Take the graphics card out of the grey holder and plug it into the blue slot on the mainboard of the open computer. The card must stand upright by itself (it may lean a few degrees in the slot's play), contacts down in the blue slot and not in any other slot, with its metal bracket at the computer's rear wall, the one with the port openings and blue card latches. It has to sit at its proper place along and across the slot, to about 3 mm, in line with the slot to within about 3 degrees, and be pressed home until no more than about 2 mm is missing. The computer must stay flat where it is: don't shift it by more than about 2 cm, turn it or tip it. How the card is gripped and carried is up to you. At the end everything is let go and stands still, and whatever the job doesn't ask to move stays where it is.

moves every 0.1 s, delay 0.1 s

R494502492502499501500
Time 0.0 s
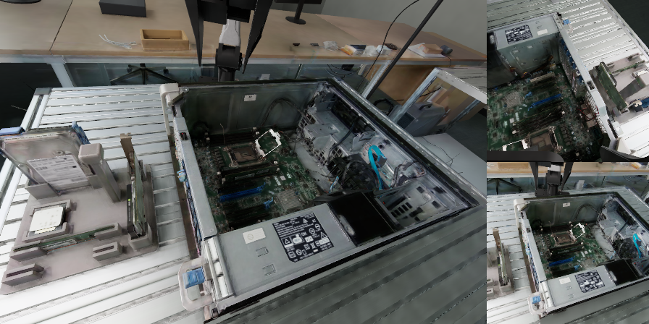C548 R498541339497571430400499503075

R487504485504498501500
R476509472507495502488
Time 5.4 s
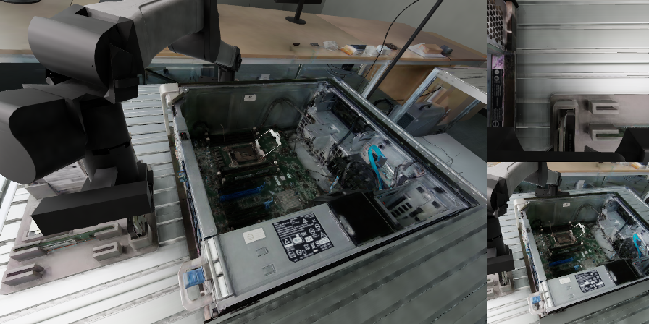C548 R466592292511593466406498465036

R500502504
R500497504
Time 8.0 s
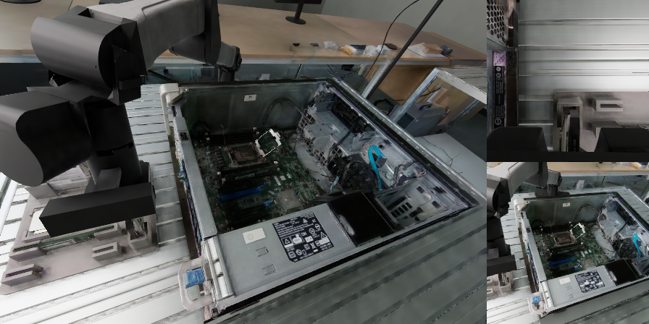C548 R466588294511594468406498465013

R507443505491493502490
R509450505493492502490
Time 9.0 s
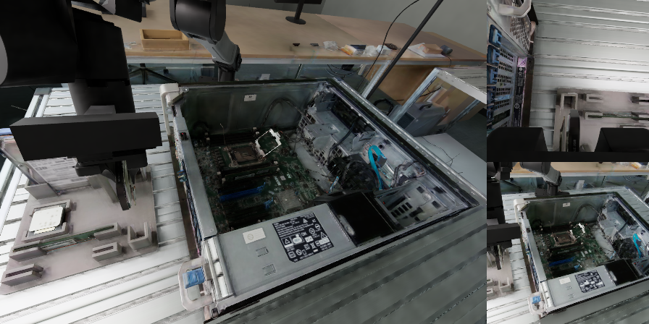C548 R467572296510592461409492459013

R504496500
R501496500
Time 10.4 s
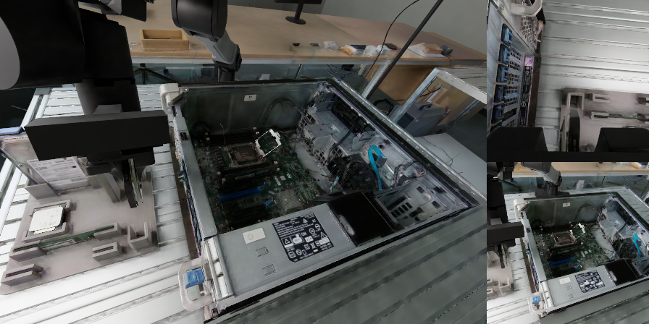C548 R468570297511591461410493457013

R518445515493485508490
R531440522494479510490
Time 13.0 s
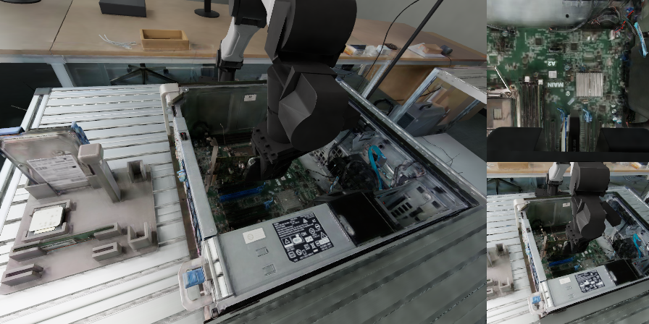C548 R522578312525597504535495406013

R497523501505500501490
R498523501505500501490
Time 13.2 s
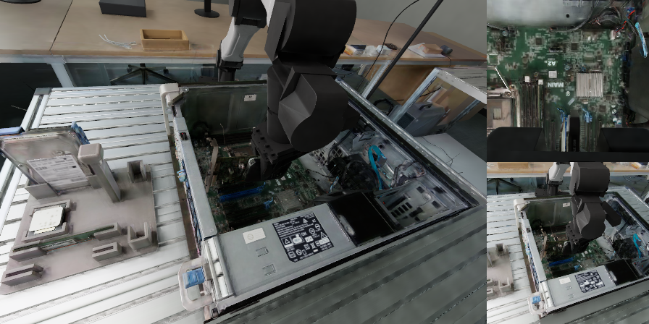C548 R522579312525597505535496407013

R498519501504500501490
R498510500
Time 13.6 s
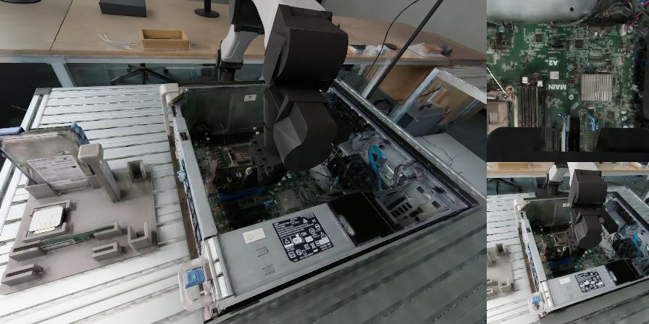C548 R522585312524597509535500407013

R499498500
R500498500
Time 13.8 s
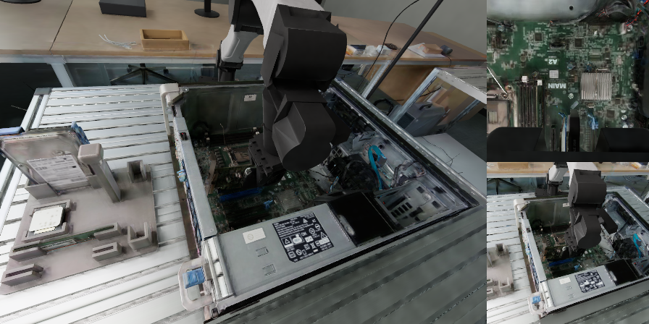C548 R522585312524597509535500406013

R500498501
R500498500
R500498500
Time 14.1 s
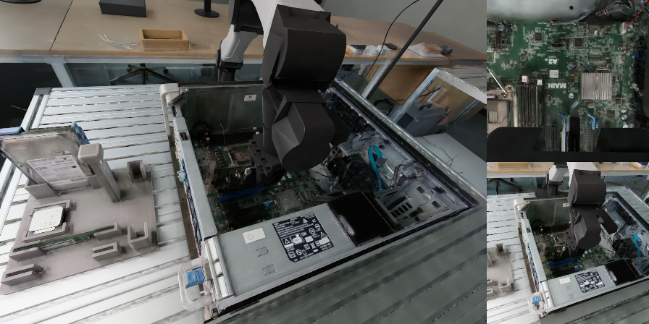C548 R522585312524597509535500406013

R500497500
R500497500
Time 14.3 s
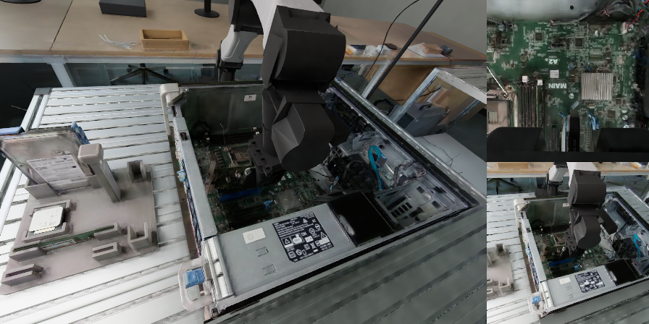C548 R522585312524597509535500406013

R500497500
R498498498500500499490
R496500497500500498490
R496500497
R496501496500500497490
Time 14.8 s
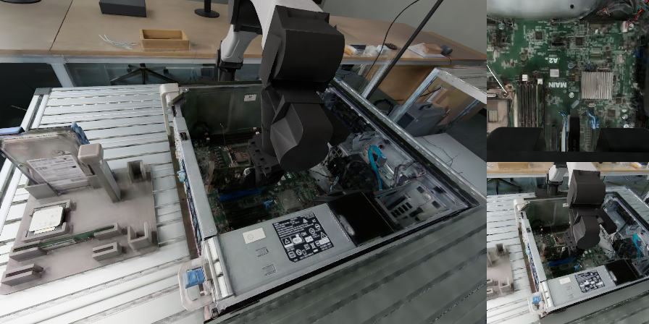C548 R521585312524597509535500406013

R497502495500499497490
R499503496500499497490
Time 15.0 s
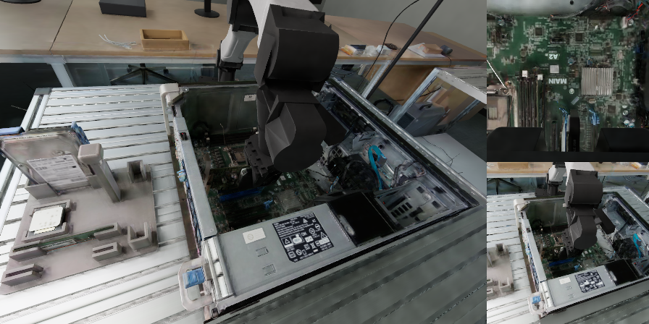C548 R520585311525596509535499406013

R499503496500499497490
R501503496
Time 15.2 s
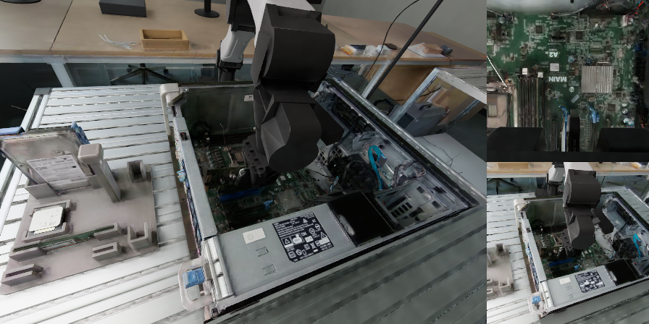C548 R519585311526596509536499407013

R501503497
R501503497
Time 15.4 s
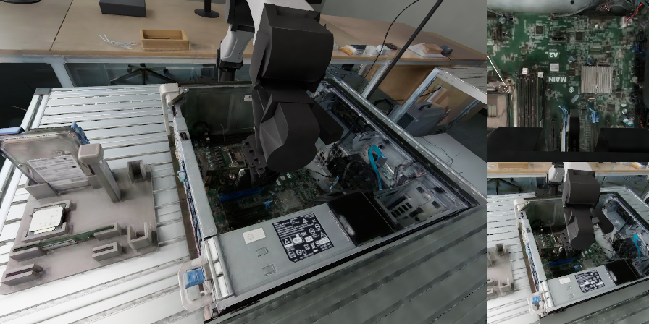C548 R519585311526596509536499407013

R501503497
R501503497
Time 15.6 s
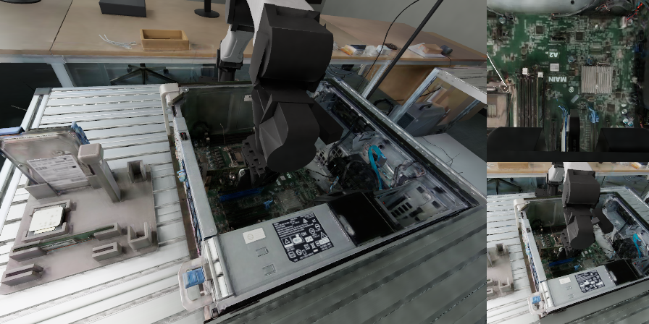C548 R519585311526596509536498407013

R501503497
R500502498
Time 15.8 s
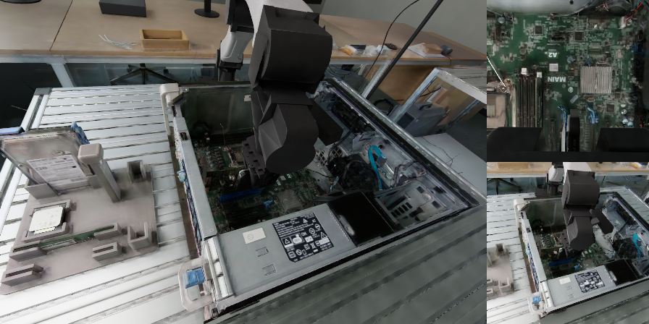C548 R519586310527596509536498407013

hold
hold
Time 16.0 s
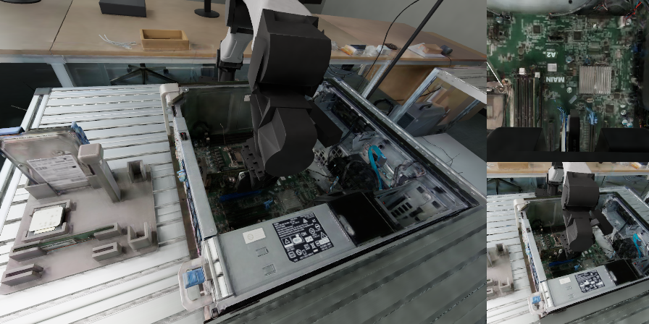C548 R520586310527596509536498407013

hold
hold
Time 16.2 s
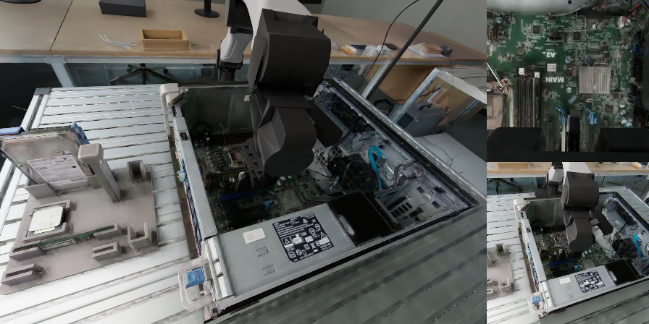C548 R520586310528596509536498407013

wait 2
R500503501
R499506502502500501490
R499508502
R499510502
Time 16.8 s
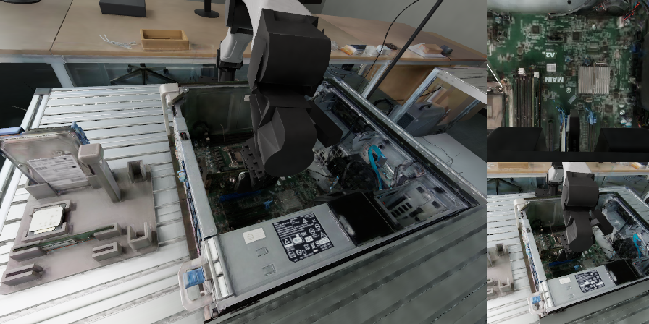C548 R520587310528596509536499407013

R499509502503500501490
R500509502
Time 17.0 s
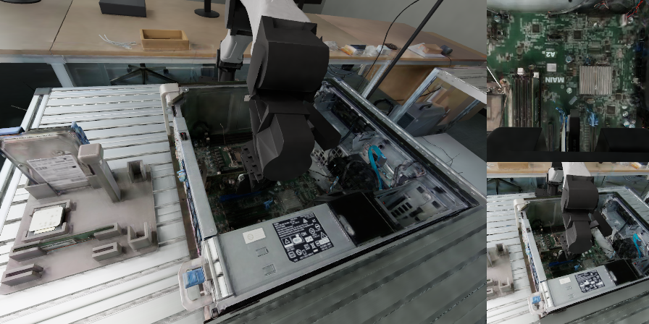C548 R520588310527596510536499407013

R500509503
R499507504
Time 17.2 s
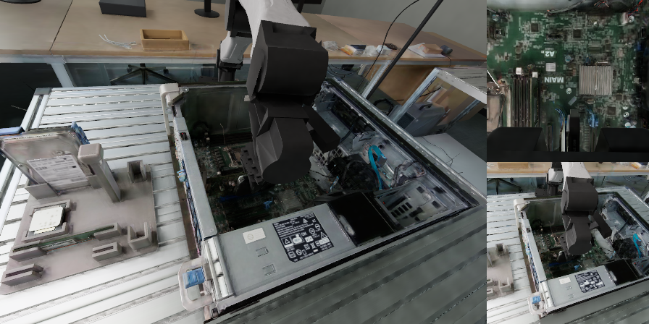C548 R520588310527596510536500407013

R499507504
R499507504
R499507504
R499507504
R499507504
R499507503
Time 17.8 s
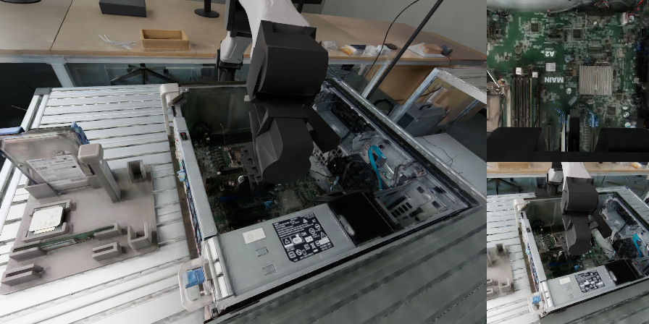C548 R520588310527596510536500407013

R499507503
R499507503
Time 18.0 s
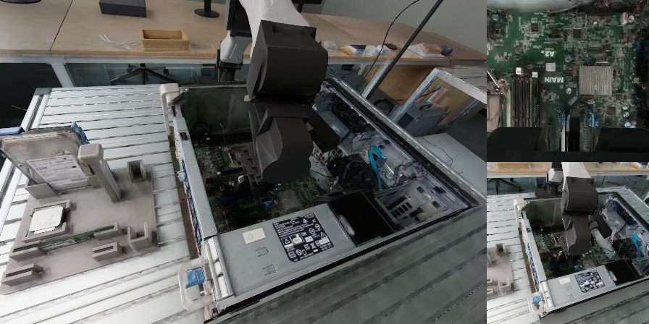C548 R520588310528596510536499407013

R499507503
R500507503
R499507503
R499507504
R498507506
R497506508
R496506509
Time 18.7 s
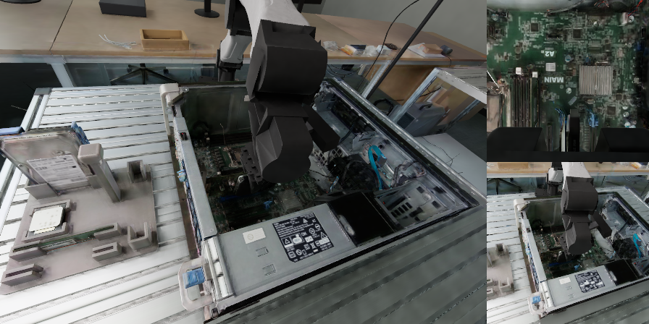C548 R520588310528596509536499407013

R496507511504500501490
R495507513504500501490
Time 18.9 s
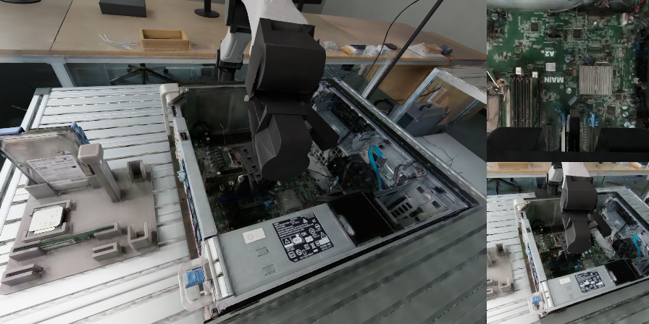C548 R519588310528596508536497407013

R494506514505500502490
R495507514505500502490
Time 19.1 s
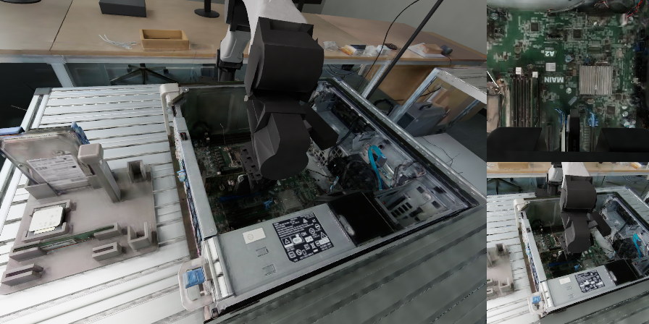C548 R519588310529595507536496407013

R495507512505500502490
R495506513506500502490
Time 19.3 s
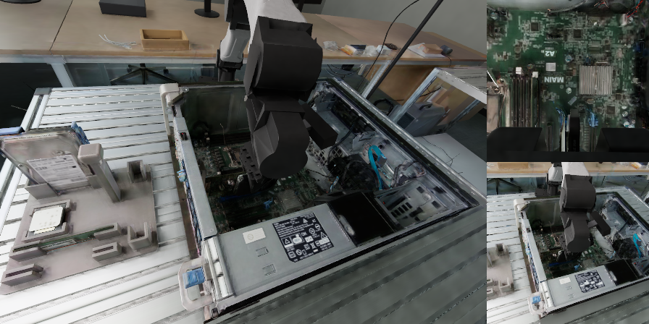C548 R519588310529595507536496407013

R495507513506500502490
R495507514506501502490
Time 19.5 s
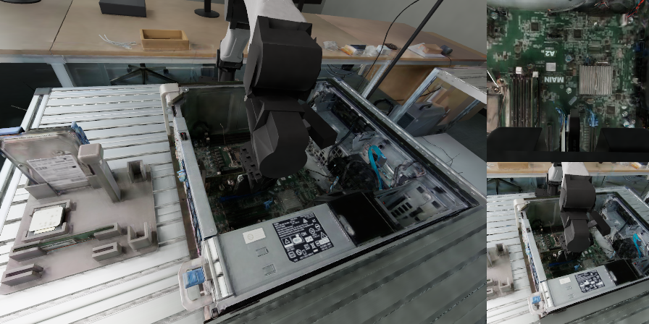C548 R519588310529595507537496407013

R495506513506501502490
R495506512506501502490
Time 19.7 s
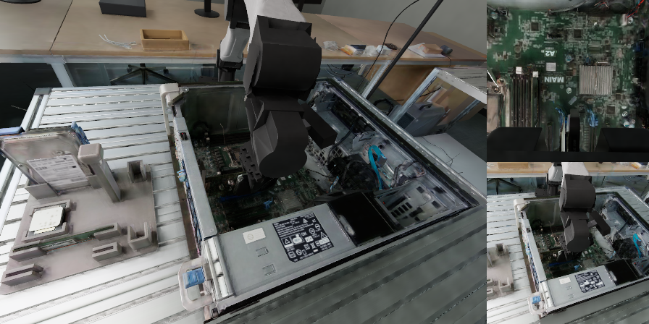C548 R519589311529595507537496407013

R496504510505500502490
R496501510505501502490
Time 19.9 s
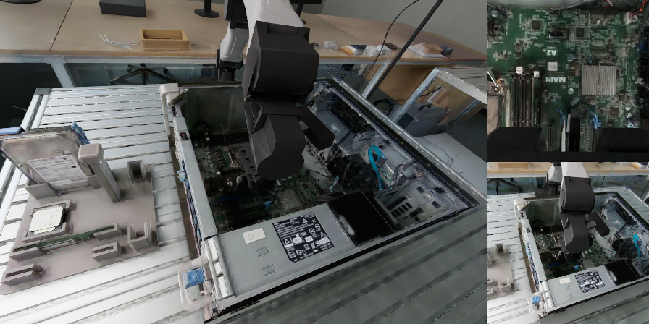C548 R519590311529595508537496407013

R496500510505501502490
R497500510505501502490
R497500510505501502490
R497500510505501502490
R497500510505501502490
R497500509504501502490
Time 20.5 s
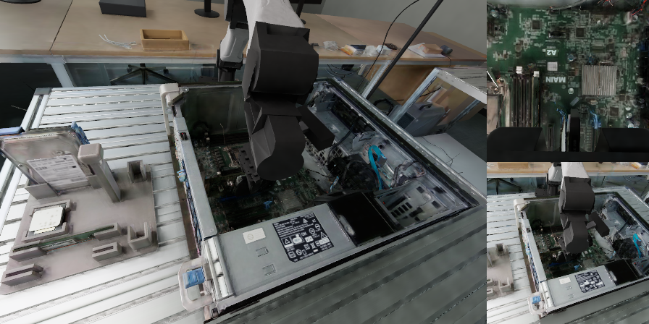C548 R519590311529595508537496407013

R497500509504501502490
R497500509504501501490
